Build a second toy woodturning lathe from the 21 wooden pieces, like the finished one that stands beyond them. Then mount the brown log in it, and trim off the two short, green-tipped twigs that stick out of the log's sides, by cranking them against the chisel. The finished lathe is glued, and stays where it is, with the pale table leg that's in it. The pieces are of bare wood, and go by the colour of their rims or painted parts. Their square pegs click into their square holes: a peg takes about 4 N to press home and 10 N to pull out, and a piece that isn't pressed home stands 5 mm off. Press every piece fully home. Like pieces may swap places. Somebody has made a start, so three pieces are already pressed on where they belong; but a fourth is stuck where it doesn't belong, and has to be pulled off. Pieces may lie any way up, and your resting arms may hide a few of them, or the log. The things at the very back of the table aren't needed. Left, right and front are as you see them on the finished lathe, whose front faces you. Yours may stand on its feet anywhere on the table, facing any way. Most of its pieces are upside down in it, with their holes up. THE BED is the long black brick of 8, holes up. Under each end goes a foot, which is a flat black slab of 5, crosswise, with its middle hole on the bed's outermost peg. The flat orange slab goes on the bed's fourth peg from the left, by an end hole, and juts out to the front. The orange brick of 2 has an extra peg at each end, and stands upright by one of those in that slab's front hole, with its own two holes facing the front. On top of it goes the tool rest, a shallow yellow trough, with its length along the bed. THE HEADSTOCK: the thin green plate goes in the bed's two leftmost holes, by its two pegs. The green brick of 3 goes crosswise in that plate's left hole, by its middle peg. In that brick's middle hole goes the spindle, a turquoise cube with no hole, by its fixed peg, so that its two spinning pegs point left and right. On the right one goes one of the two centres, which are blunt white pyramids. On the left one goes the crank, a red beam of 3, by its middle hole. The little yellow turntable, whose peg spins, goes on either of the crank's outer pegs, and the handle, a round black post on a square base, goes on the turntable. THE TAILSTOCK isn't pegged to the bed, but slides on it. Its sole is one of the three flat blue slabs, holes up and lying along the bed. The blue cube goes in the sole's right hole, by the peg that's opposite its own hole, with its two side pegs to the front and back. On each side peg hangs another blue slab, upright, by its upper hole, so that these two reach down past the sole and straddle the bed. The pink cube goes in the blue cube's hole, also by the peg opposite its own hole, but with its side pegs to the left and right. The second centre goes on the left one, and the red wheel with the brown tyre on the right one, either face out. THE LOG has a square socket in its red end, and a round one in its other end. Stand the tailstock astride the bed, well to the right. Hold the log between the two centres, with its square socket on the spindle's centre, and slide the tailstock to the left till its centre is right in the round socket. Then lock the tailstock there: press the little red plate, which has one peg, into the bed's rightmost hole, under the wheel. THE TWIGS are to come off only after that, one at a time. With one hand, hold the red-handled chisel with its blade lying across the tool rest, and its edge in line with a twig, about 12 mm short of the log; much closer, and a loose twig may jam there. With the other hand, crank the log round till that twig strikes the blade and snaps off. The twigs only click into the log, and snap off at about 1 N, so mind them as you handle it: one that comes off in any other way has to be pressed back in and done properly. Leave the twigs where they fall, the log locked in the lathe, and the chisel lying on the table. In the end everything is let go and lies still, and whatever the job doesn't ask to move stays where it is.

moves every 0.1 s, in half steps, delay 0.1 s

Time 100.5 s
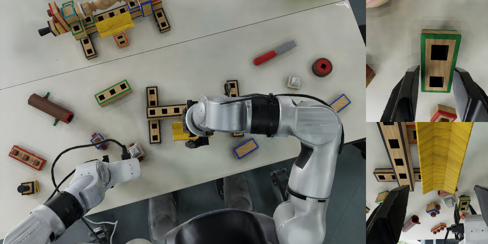C580 R504680280474596496509498400064e554622275 L456708253499600500523500403031e440629225

L501502496
hold
L501502496
L501500496
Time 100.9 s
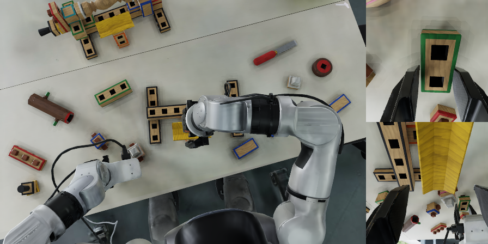C580 R504680280474596496509498400064e554622275 L456708253500600500523500403031e440629225

L501500496
L499502496
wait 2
R506498499 L500490498
R511496498 L500482500500500500490
R517494496502498499500 L504454509
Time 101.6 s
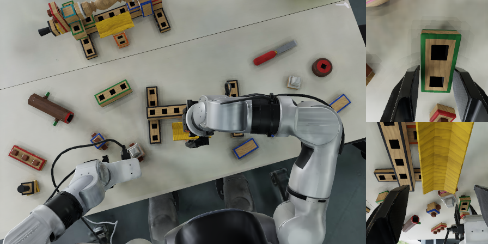C580 R505680281474596496509499400064e555622275 L456706253500600499524499403031e440628224

R520492494 L509434514
R520492494 L509432514
R517492496500498498500 L515436522501504502490
R520490494503498497500 L521438534501506502490
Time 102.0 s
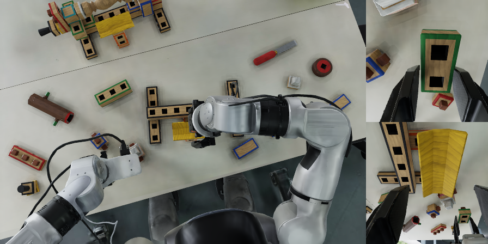C580 R508678280475597497509500400064e558621274 L457695255500600499524500403031e441625222

R521490497 L529434542
R515494497 L519454531
R522492495502498499500 L522460538502500499490
R530486493 L530458548
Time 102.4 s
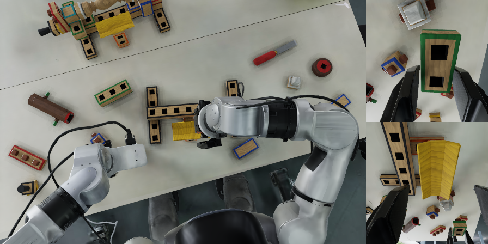C580 R511677280476597499510501400064e561620273 L462687260499600498521499402031e444621226

R541482493505496497500 L538448563504504499490
R526490494 L526460545
R532488497505496495500 L527468550
R542484498507498496500e532482477 L535470560505502497490
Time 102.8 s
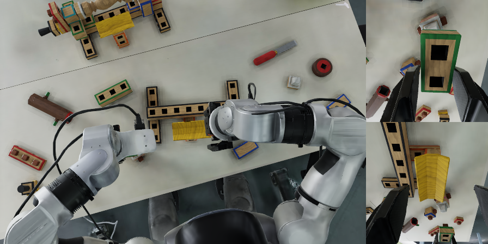C580 R517674279477597500511502401064e566618270 L467681268499600498519498402031e448618234

R552478498509498496500e543480467 L544468572504504499490
R536492496503496495500 L529476550505502497490
R517504496 L531486553507502498490e522510536
R506506499 L537494560505502497490e529516544
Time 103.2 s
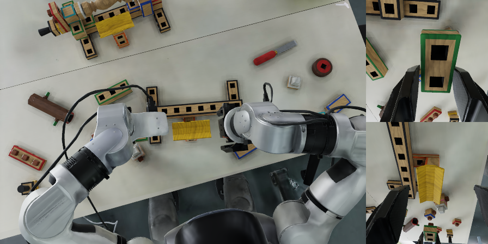C580 R523671278479598503512506401064e571616266 L473679276500600497516497401031e454618243

R503504503 L545494579508504500490
R503504503 L541506580511502498490
R503504503 L532520571509502498490
L526524562509502498490
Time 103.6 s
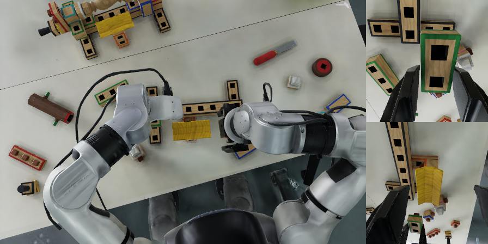C580 R523671278479598503513506401064e571616266 L481682286499600496513496401031e460621250

L517512549510500500490
L508512535508500500490
L504514526508500500490
L503516521508500500490
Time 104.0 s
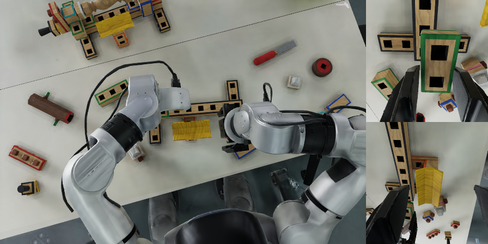C580 R524671278479598503513505401064e571615266 L484689292500600496513496401031e465627255

Re499490494 L502512519508500500490
Re499490494 L502506517506500499490
L500504516506500499490
L500504516506502499490
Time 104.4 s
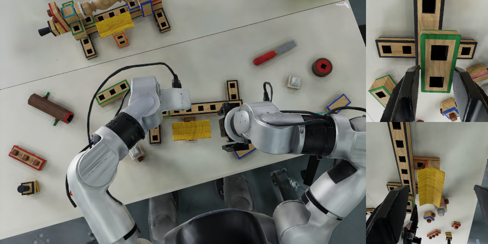C580 R524672279480598503513506401064e571615266 L484693292500600497513497401031e466630257

L500504516506502499490
L502504517506500499490
L501498515506500501490
L499492514506500501490
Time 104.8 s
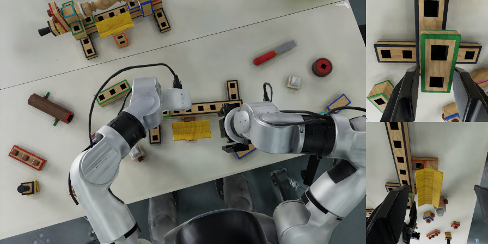C580 R524672278479598503513505401064e571615266 L485696293500600497512497401031e466631257

L499488512506500501490
L497488512506500501490
L499488512506500501490
L499488512506500501490
L498490510506500501490
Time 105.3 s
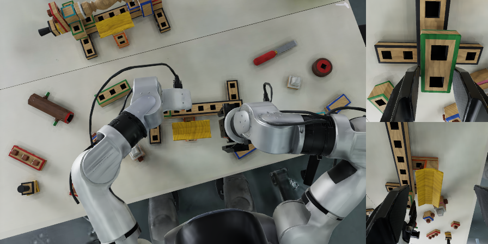C580 R524672278479598503513506401064e571614266 L485695294500600498512498401031e466631257

L500492508
L499494504
hold
hold
